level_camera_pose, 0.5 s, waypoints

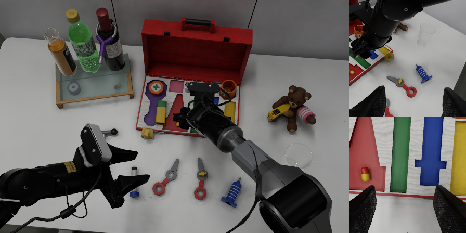R 69 860 396, 2 92 40, 100 1 -6, 56. L -74 666 202, 81 52 29, 45 -22 -86, 54. Camera 954, 0 91 42, 100 0 0
R517715349502592540600501494056 L482666300581552529545478414054

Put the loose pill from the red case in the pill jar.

R502721350503594534600500491046
